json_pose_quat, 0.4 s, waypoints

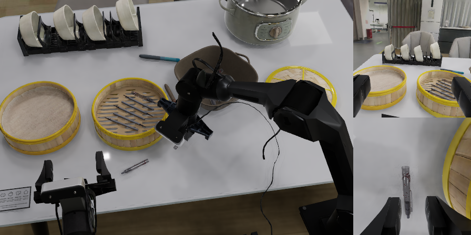R 328 27 42, 9 9 -99, 71 69 12, 23. L 182 290 202, 100 0 2, 0 -100 1, 90. Camera -298 165 966, 59 -12 -80, -18 -98 1
{"right": {"position": [0.328, 0.027, 0.042], "rotation": [0.023, 0.387, 0.920, 0.056], "gripper": 0.023}, "left": {"position": [0.182, 0.290, 0.202], "rotation": [0.003, 0.699, 0.005, 0.715], "gripper": 0.090}}

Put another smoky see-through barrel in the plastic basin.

{"right": {"position": [0.325, 0.026, 0.029], "rotation": [0.018, 0.382, 0.923, 0.044], "gripper": 0.024}, "left": {"rotation": [0.004, 0.699, 0.006, 0.715]}}
